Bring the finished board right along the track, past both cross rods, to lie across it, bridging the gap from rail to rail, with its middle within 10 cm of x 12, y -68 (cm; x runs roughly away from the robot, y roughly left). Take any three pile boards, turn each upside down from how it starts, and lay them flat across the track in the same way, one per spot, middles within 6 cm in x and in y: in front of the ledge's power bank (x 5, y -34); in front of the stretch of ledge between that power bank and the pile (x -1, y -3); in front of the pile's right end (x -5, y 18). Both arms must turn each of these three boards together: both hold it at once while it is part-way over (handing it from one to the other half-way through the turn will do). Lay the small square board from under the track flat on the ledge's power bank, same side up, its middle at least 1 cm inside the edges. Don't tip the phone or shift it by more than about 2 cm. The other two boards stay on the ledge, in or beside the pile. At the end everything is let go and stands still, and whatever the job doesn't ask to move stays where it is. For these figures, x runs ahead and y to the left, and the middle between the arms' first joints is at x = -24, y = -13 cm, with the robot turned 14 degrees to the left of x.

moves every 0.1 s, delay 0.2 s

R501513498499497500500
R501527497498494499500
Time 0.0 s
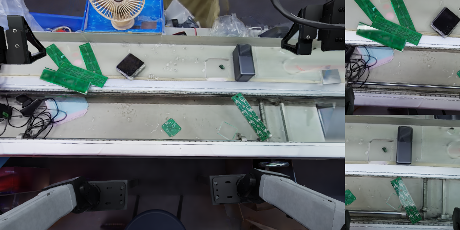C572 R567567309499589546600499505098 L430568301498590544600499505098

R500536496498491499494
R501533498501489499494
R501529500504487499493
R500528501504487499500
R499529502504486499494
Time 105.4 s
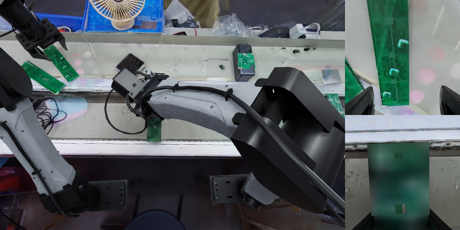C572 R490641302499595532600501498045 L405628345502600505575495566062

L494502493496499501500
L494502493496499501500
L495502494496499501500
L497502494497500500500
L499501496
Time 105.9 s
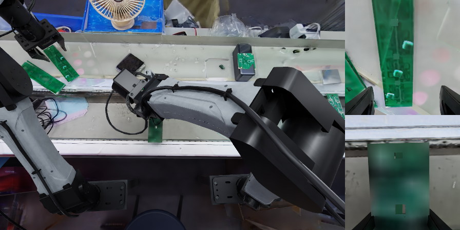C572 R491641302501595532600500498045 L404628345501600503575497566062

L500500498
hold
hold
hold
hold
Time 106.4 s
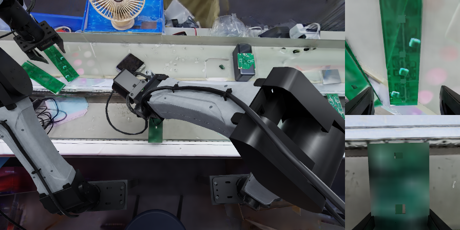C572 R491641302501595532600500499045 L403629343501600501575499566062

R499501503 L501512498
R499503505 L501521496
R499503506 L501523495
R498502505 L499516500
R498499504 L497509506505500502500
R497498504 L497506506505500502500
R497499504 L498505506504500502500
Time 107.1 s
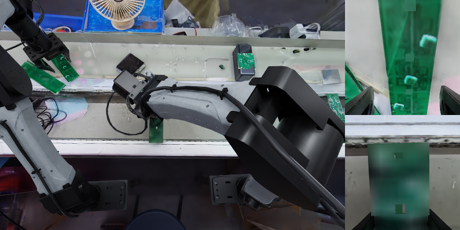C572 R491643302502595531600499500045 L404638340503600496575500566062

R497501504 L498505504504500502500
R498501503 L499506503503500501500
R498502502 L499506502
R498503502 L499503502
R499505501 L499503502
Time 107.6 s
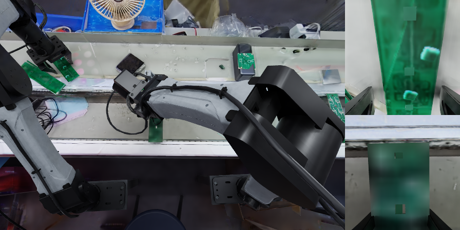C572 R491643303501595532600499499045 L404641341502600498575500566062

R499507501 L500503502
R500507501 L500503501
R501506500 L500503501502499501495
R501504499 L500503501501499501495
R501503499 L499503501501499501492
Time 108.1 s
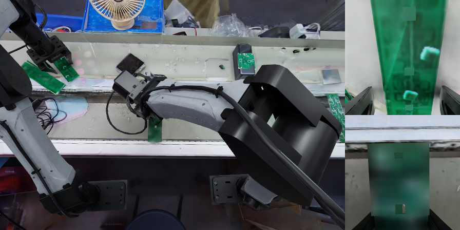C572 R490644303500595532600500499045 L404641341502600499575500566061

R501502499 L500502500501499500492
R501502499 L500503500500500500492
R501502499 L501502499500500500492
L501502499500500500492
L501502499499499499492
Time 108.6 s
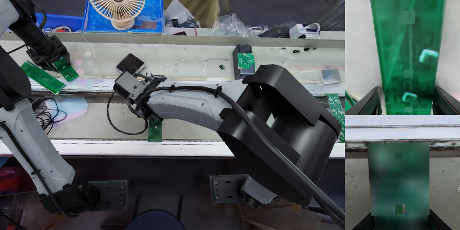C572 R490645303500595532600500499045 L403641341501600500575499566047

L502503499499499499492
L502502499499499499495
L501502500500500499495
L501502500500500499506
L501502500
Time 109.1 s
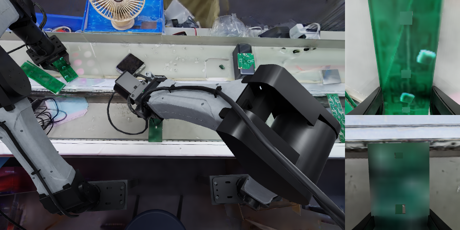C572 R490645303500595532600500499045 L403641341500600500575499566044

L501502500
L501502500
L501502500
L500502500
L500502500
L500502500
R500501503 L500502500
R500501506 L500502500
R500500506 L500502500
R498498505 L500502500
R496498504 L500502499
R495500503 L500502500
R495499503 L500502499
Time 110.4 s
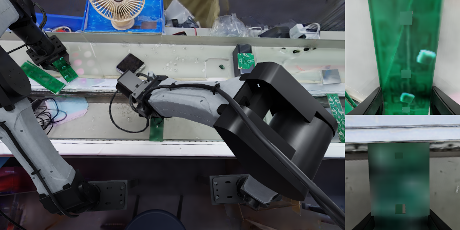C572 R491646304501595531600499498045 L403641341500600500575499566044

R496499503 L500502499
R496499503501499501518 L500502499
R496499503501499501518 L500502499
R496499503501499500513 L500502499
R497498502 L500502499
R497497502 L500502499
R497496502 L500502499
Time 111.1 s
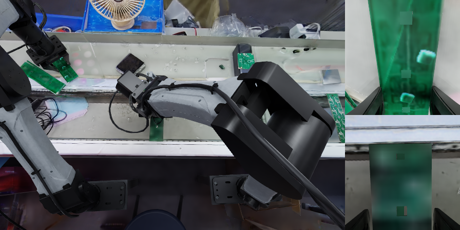C572 R491647304501595531600499499061 L403641341500600500575499566044

R498486502501500501512 L500497501
R500476500501500500512 L499492503
R502461500499501502516 L499475505
R503446500498502505510 L500458505
R504446502496505511507 L513451498504498496500
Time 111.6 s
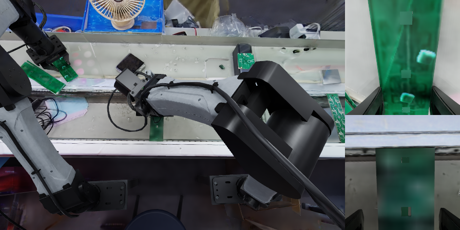C572 R490645305501595531600499499075 L403641342500600500575499566044

R506455503493508516500 L526453490508497492500
R508474499492507513500 L529464485507497491500
R506482497490507515500 L532460491513497491500
R502481497490508518500 L534458499519496491500
R502477499490509522500 L542459497520496488500
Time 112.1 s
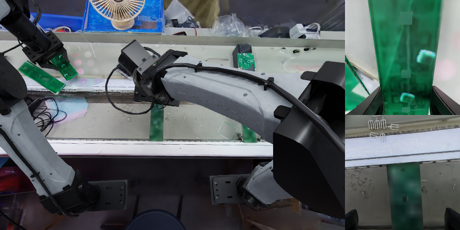C572 R491630308491596527599512492083 L408633339508600501573493568044

R503474500491510525500 L545458500522497487500
R502476500492509526500 L545458504524497486500
R499477499492508527500 L545460503524497486500
R496476501494507529500 L545460503524498485500
R495474503495507530500 L545460503524499484500
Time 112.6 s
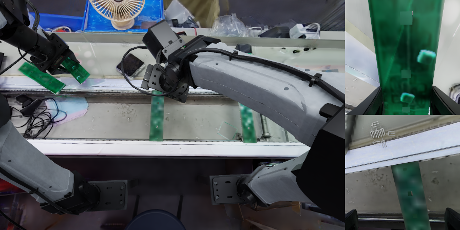C572 R494624311471594519591533477083 L422627332522596518566472570044

R495473503497506530500 L545459503524500483500
R494470505499505531500 L545459502524500483500
R494469505501504531500 L546458501524501482500
R493468506502503532500 L547458501525502482500
R493467507504502532500 L547457501525503481500
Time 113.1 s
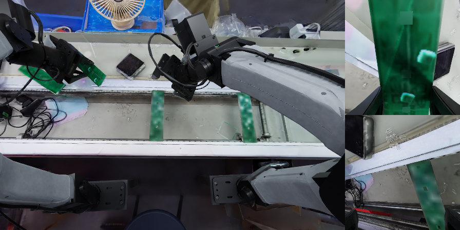C572 R497619313446582519574557465083 L439621327539585536555447564044

R493465507506500533500 L547457501525504480500
R494463507508498533500 L546456501525506479500
R495460508510496533500 L546455500525507479500
R495458508512494532500 L546454499525509479500
R495457507514492531500 L547452497526511478500
